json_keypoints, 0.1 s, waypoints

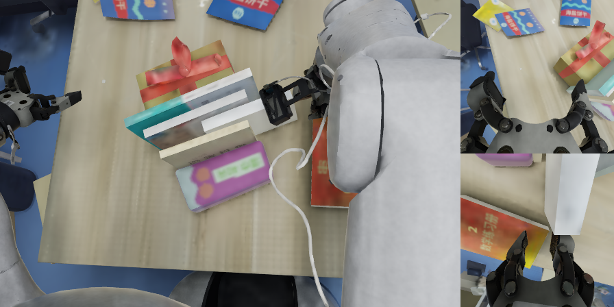R 472 -151 92, -12 29 -95, 91 40 1, 41. L 459 338 236, 78 -24 -58, -28 -96 2, 121. Camera 191 -176 842, 22 23 -95, 9 -97 -21
{"right": {"points": [487.3, -186.4, 205.4, 444.5, -163.5, 91.5, 500.2, -138.9, 91.9]}, "left": {"points": [365.3, 366.7, 305.6, 439.0, 270.2, 237.7, 478.6, 405.1, 234.6]}}

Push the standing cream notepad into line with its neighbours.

{"right": {"points": [466.4, -142.5, 192.5, 418.6, -110.2, 83.0, 474.2, -85.4, 83.0]}}
